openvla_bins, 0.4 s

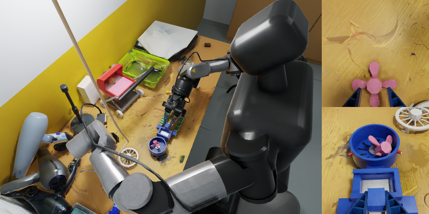R 32 88 934, -37 93 4, -89 -37 26, 18. L -241 164 878, -7 21 98, 99 -13 9, 28. Camera 866, 0 -59 -81

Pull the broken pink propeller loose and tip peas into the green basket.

128 132 133 128 128 128 0 128 128 128 128 128 128 70
